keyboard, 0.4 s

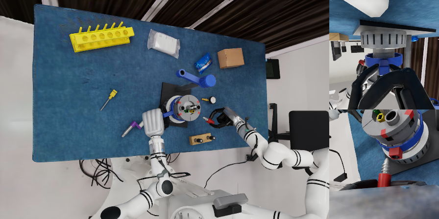R 612 847 12, -72 68 -15, 29 49 83, 19, tips -10 99 115, -28 116 144, -26 72 85, -38 80 64, -56 81 57. L 417 887 43, 91 25 33, -34 -1 94, 17, tips 22 98 108, 47 119 135, 41 79 83, 54 82 67, 68 86 54. Camera 967, 42 91 6, 91 -42 0

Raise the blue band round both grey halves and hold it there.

R> x19 L> r9 x17
